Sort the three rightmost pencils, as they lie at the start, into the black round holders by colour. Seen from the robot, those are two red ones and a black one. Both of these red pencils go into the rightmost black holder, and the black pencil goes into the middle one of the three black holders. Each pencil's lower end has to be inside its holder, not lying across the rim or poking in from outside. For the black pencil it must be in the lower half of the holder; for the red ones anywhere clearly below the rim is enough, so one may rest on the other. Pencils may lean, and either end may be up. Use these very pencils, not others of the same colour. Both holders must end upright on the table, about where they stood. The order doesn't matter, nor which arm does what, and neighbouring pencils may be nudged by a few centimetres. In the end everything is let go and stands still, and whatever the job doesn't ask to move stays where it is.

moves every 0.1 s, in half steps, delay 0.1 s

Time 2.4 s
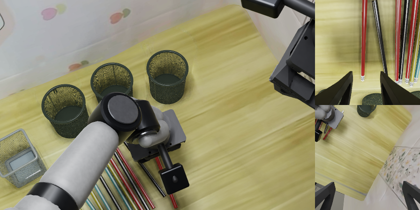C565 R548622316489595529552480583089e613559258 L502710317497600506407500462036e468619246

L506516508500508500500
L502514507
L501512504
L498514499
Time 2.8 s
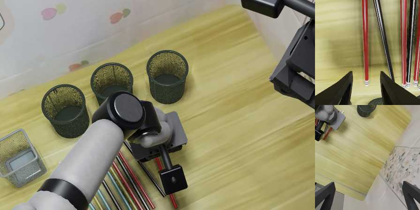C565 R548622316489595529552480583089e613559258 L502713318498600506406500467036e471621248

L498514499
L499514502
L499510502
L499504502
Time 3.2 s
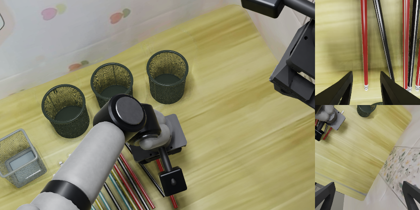C565 R548622316489595529552480583089e613559258 L502715318498600506406500467036e472622248

hold
hold
hold
hold
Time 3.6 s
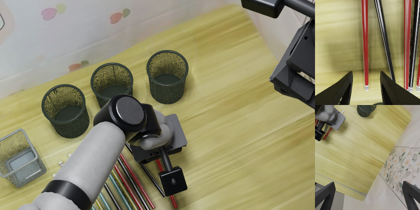C565 R548622316489595529552480583089e613559258 L502716318498600506406500467036e472622248

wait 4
L500504500500500500486
L502510501500498500485
L503512499500498500492
L504512499
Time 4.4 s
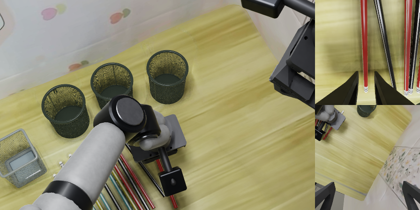C565 R548622316489595529552480583089e613559258 L502717318498600506406500466021e472623248

L501512503
L499512502
L499512502
L502510501
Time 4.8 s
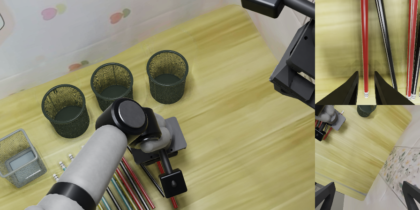C565 R548622316489595529552480583089e613559258 L502719318498600506406500466021e473624248

L502510501
L504508501
L502508501
L501506503
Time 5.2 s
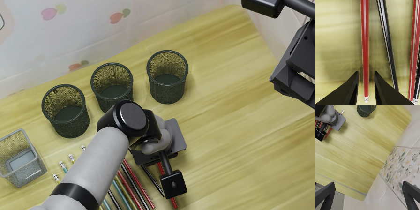C565 R548622316489595529552480583089e613559258 L503721318498600506406500466021e474625248

L499506502
L499506502
L502506501
L502506501
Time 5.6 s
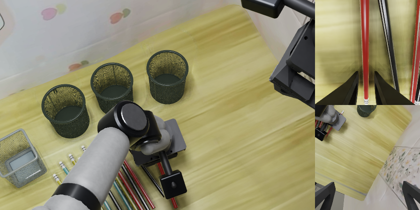C565 R548622316489595529552480583089e613559258 L502722319497600507406500466021e475626249

L500500500
hold
hold
hold
L502500501500500500479
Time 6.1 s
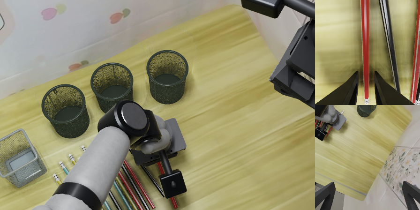C565 R548622316489595529552480583089e613559258 L502722319497600507406500466021e475626249

L500500500500500500479
L500500500500500500491
L500500500500500500494
L500500500500500500494
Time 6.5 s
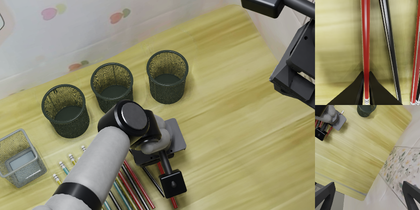C565 R548622316489595529552480583089e613559258 L502722319498600507406500466007e474625248

L500500500500500500494
L501476504513500505494
L501448511525502508494
L498428518532504513494
L485416537537500517494
L490414547537500517494
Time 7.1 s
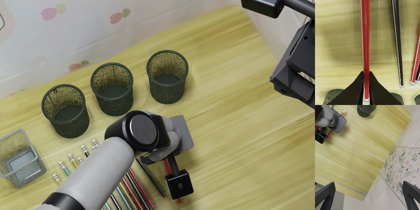C565 R548622316489595529552480583089e613559258 L505713322494597524406502467007e468622244

L496416554537502517494
L498416563537502515494
L503416566537504515494
L503418571537504515494
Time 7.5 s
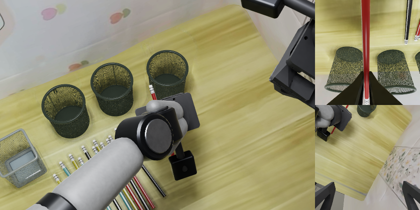C565 R548622316489595529552480583089e613559258 L504695335484585550405501468007e465615243

L508420575537504515494
L516424577536506512494
L518426578536506512494
L510432575538506511494
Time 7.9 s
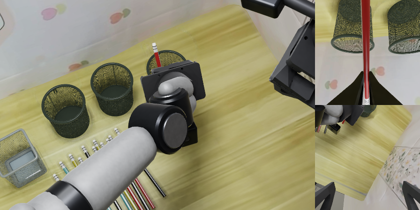C565 R548622316489595529552480583089e613559258 L506680349479568570404500471007e468613246

L509434573538506511494
L513444568537506510494
L514448564537506510494
L514460551535506510494
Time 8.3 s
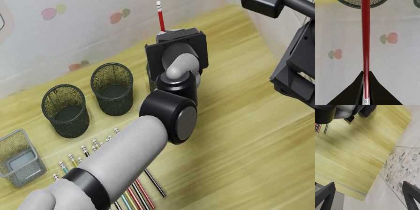C565 R548622316489595529552480583089e613559258 L507669362477548585404500474007e472614249

L514472541533506509494
L510494520517504506494
L507504504
L504500499
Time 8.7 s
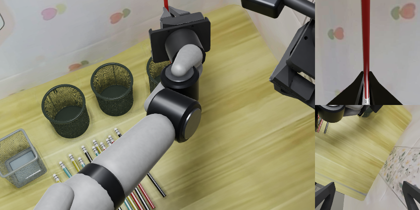C565 R548622316489595529552480583089e613559258 L508664369477531592403500476007e476616251

hold
hold
L504530499
L505560498
L505576491
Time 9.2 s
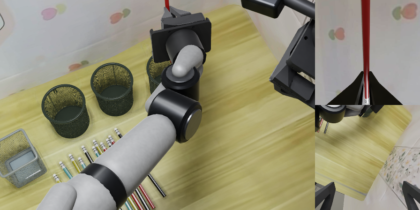C565 R548622316489595529552480583089e613559258 L508666369477530593403500476007e477618251

L508578488
L506564494
L506556494
L506542494
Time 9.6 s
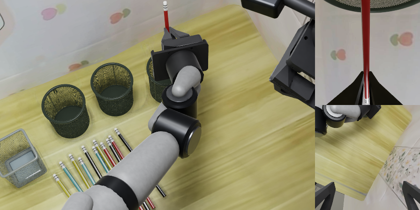C565 R548622316489595529552480583089e613559258 L509680368477531592403500476007e481625252

L506532496
L505526498
L503526497
L501522496
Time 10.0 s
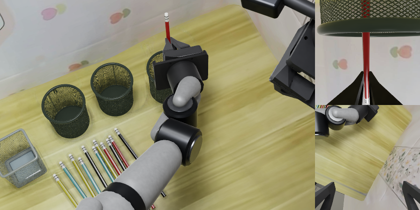C565 R548622316489595529552480583089e613559258 L509687367478531592403499477007e484629252

L503516499
L502514501
L502512501
L501512498
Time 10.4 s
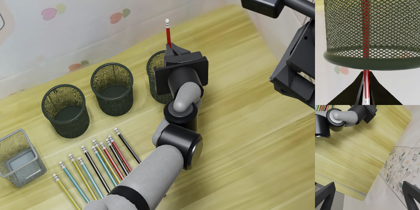C565 R548622316489595529552480583089e613559258 L510691366478531592403499477007e486631252

L500510500
L500508500e515496505
L499504502503500499514e513494506
L502500501502500501513
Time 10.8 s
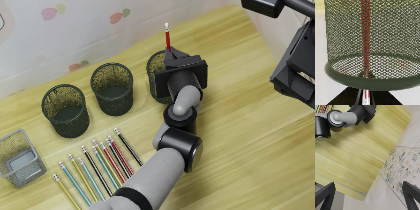C565 R548622316489595529552480583089e613559258 L510693366478531592403499477007e488631252

L501492504503500499511
L499494504
L497496503
L497496503
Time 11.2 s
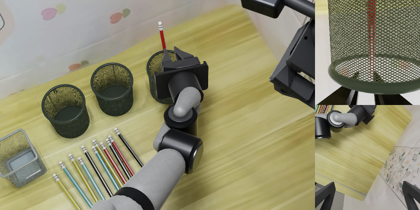C565 R548622316489595529552480583089e613559258 L510693366478531593403500477018e488631252

L497496501
hold
hold
hold
hold
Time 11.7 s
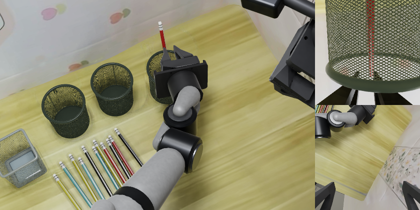C565 R548622316489595529552480583089e613559258 L510693366478530593403500477018e488630252

L501496484486496497500
L500492468475492493500
L494488456468490493500
L480494447467488493500
L469508437462488493500
